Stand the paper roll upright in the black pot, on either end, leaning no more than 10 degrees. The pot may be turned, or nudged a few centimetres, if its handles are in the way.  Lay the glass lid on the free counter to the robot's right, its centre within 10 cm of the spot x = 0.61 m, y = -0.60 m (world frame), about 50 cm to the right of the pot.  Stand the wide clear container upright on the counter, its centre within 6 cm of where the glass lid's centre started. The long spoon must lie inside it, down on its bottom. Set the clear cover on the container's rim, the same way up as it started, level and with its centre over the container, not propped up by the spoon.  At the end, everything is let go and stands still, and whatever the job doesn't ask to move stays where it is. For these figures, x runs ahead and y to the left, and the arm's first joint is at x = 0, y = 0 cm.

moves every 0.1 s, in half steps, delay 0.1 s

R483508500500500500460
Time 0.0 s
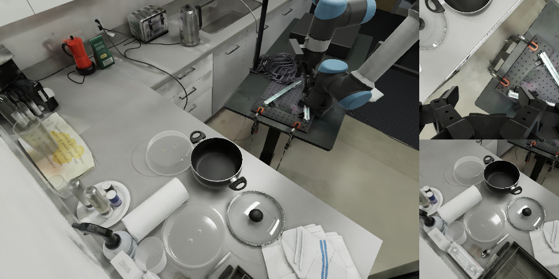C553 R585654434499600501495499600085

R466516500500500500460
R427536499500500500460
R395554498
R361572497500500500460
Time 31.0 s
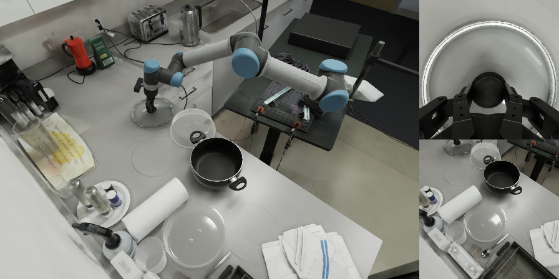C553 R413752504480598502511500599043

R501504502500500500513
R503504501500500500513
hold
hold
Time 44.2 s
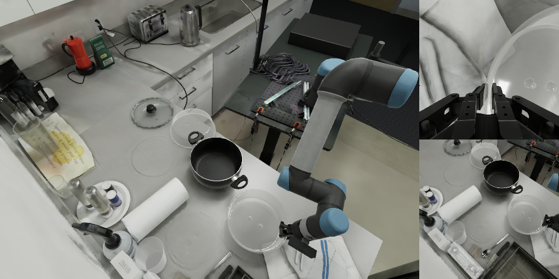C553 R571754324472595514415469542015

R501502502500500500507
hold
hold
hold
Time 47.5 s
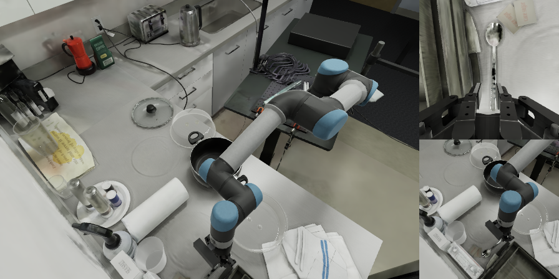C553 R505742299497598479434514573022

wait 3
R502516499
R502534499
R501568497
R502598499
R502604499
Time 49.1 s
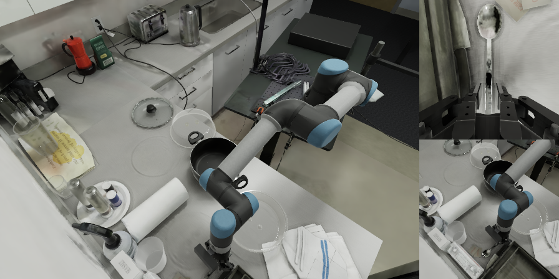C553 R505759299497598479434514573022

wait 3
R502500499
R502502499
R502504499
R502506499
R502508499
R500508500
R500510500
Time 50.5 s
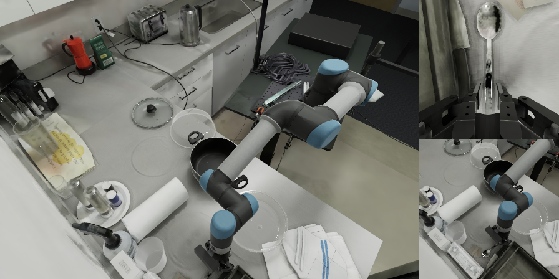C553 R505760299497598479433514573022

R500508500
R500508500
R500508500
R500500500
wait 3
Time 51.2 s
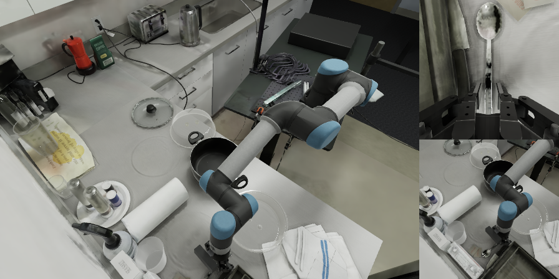C553 R505761298496598478433514573022

R500500500500500500478
R500500500500500500478
R500500500500500500478
hold
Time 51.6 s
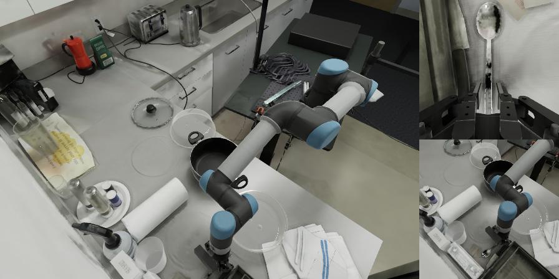C553 R505761298496598478433514573011

R500500500500500500490
R500500500500500500490
R500482500500500500490
R500462500
R500416500
R500374500
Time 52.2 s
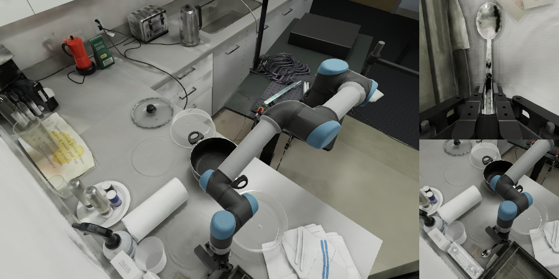C553 R505757298496598479433514573010

R511338513
R524316525500496500490
R559346564500492500490
R590384597500488500490
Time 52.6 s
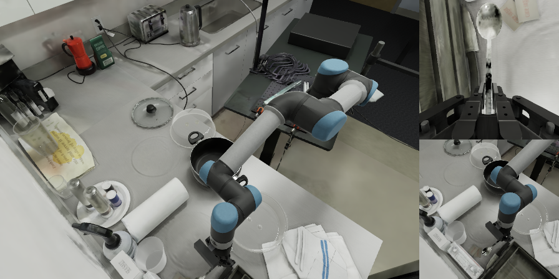C553 R507740300497598479433514573010

R618428627500484500490
R637460648500482500490
R649480659498482501490
R654490666498480501490
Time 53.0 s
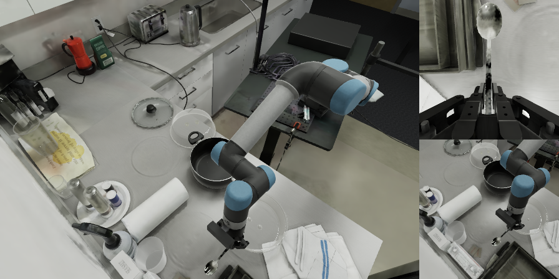C553 R523733317499598479428514568010

R657498669498480501490
R657504671498480501490
R637538648500484500490
R616570626500486500490
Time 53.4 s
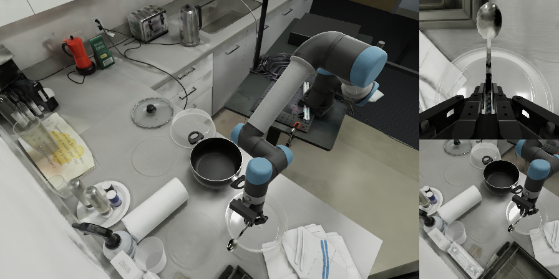C553 R539733335500598479423514562010

R580582586500490500490
R549584554498494501490
R528562530
R514540516
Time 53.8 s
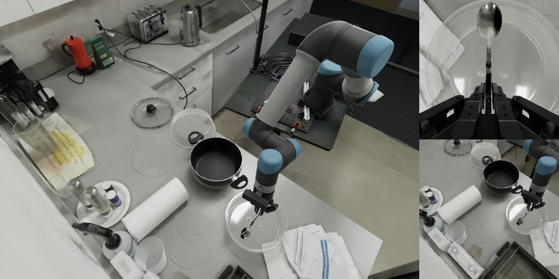C553 R549743344501598479420514559010

R507524508
R502512506
R501508504
R501504504
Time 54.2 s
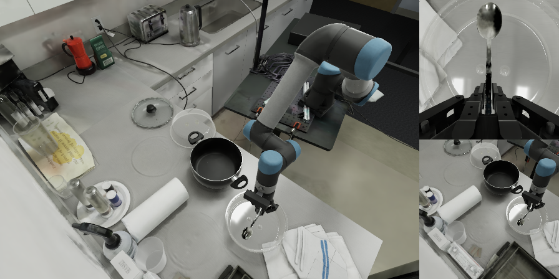C553 R549746345501598478420514559010

R501504504
hold
hold
hold
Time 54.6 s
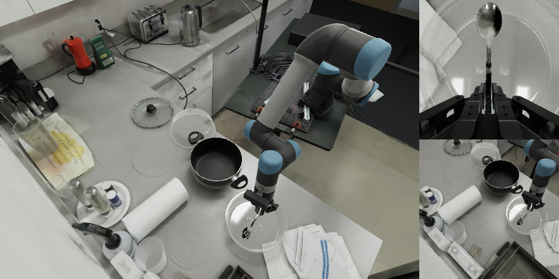C553 R550746346501598478420514559010

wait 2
R499516498
R501532497
R501556496
R501574496
R498574494
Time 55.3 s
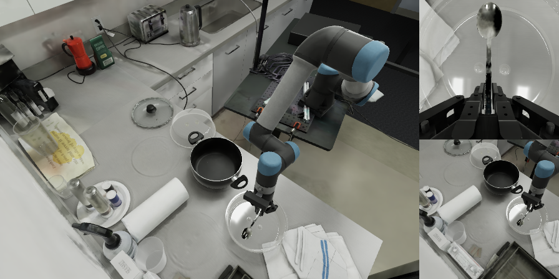C553 R550751346501598478420514559010

R498568494
R498546494
R498528494
R498514494
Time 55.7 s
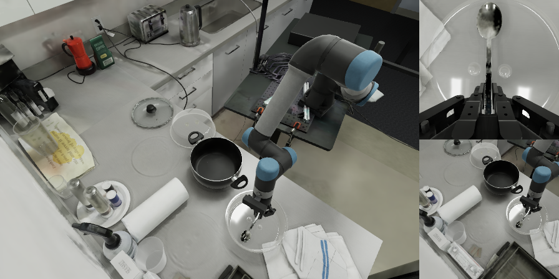C553 R550759346501598478420514559010

R498506494
R498500494
R499498496
R499498496
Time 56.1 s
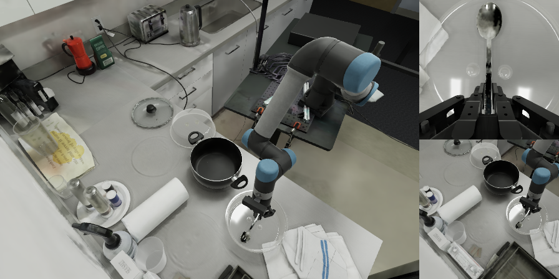C553 R550760345501598478420514559010

hold
hold
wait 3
R501500502502500499514
R501498502502500499510
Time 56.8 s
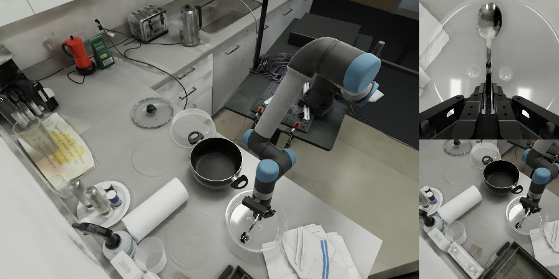C553 R549759345501598478420514559010

R501482502502500499510
R501462502500500500510
R500446500500500500505
R500434500
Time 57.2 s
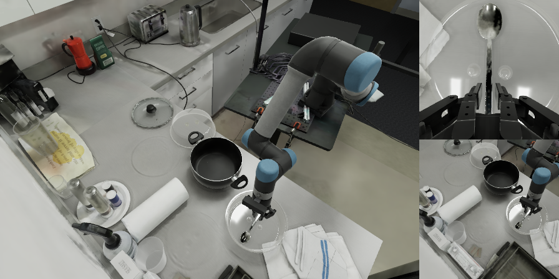C553 R549757345501598479420514559020

R500448500
R503462501
R503478501
R503488501
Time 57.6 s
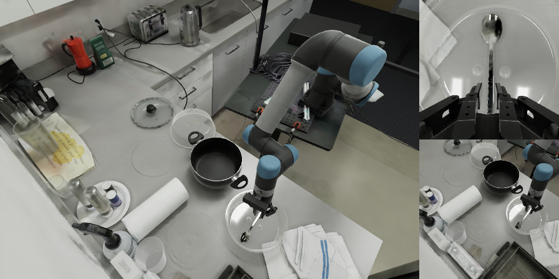C553 R549751345501598479420514559020

R503494501
R503496501
R503496501
hold
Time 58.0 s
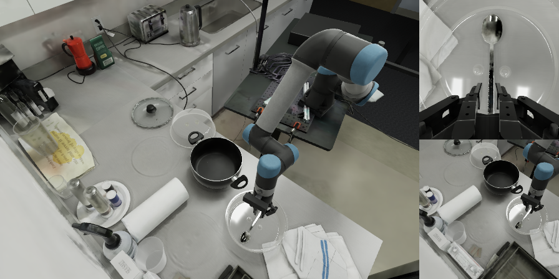C553 R549751345501598479420514559020

hold
hold
hold
hold
R500482500500500500540
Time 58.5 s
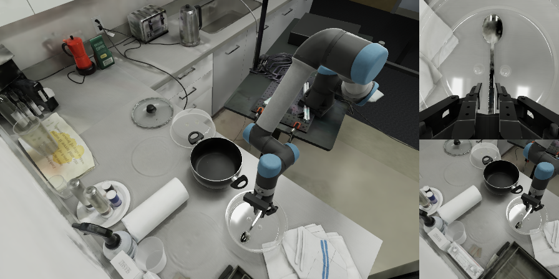C553 R550750345501598479420514559020

R500464500500500500540
R499418503500500500540
R498380505500500500540
R491348527496504501540
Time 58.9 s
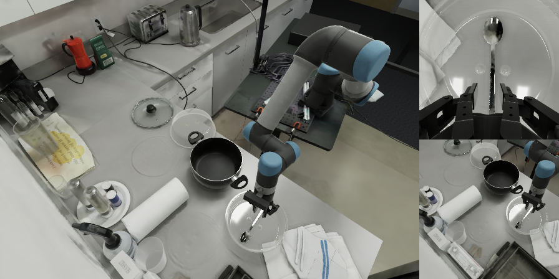C553 R550744345501598479420514559047

R484326550494508500538
R468338594489516500525
R458358632485522499525
R447396666480528499516
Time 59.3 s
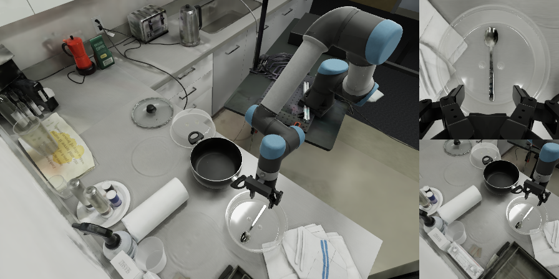C553 R547725352500597476423516562082

R440426688478532497500
R436450700476534498500
R433464707474536499500
R431472710474536499500
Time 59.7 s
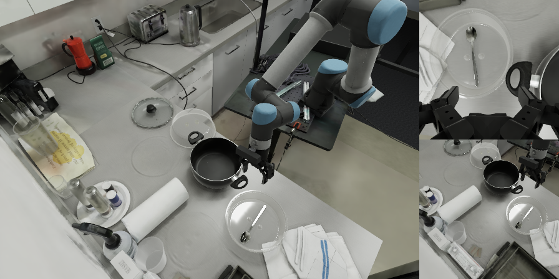C553 R540716375497594467432523570085

R432474712474536499500
R433476714474536499500
R433476714474536499500
R433476714474538499500
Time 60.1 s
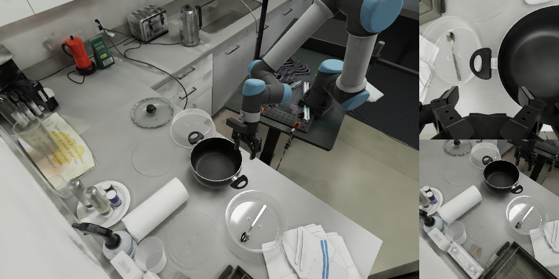C553 R532713400493590458444531576085

R431476714474538499500
R430480712473536497500
R428484713473536497500
R428492713471532496500
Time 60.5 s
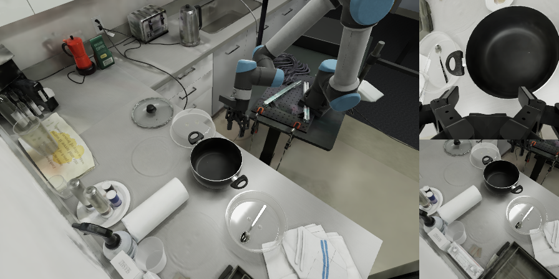C553 R523710426487585450456541580085

R426498714470530494500
R426510712469528492500
R423520711467526491500
R421532710466522489500
